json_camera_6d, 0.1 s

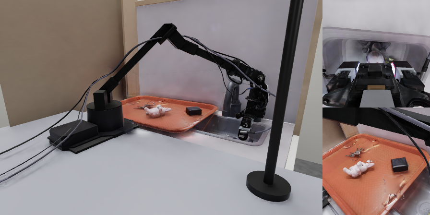R 257 75 646, -11 96 26, -49 17 -86, 47. Camera 257, -1 -96 -29
{"arm": {"position": [0.257, 0.075, 0.646], "rotation": [0.867, 0.219, -0.448, -0.486, 0.172, -0.857], "gripper": 0.047}}

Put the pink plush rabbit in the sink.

{"arm": {"position": [0.240, 0.053, 0.624], "rotation": [0.896, 0.175, -0.408, -0.436, 0.178, -0.882], "gripper": 0.057}}
